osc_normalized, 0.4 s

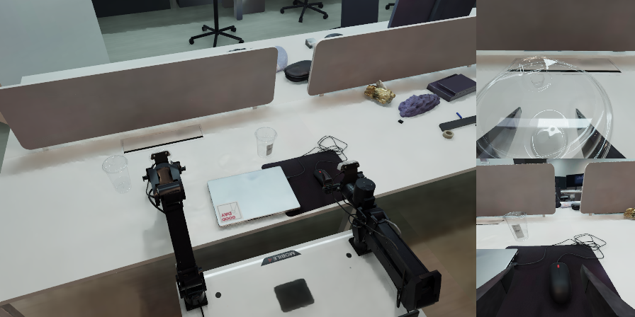R 246 -302 134, 99 -1 -12, -1 -100 -4, 88. L 563 308 58, 97 1 -25, 1 -100 0, 69. Camera -462 312 1072, 67 -22 -71, -31 -95 0

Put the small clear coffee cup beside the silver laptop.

[0.000, 0.000, 0.000, 0.000, 0.000, 0.000, -1.00, -0.001, -0.001, 0.035, 0.000, 0.000, 0.000, -0.42]
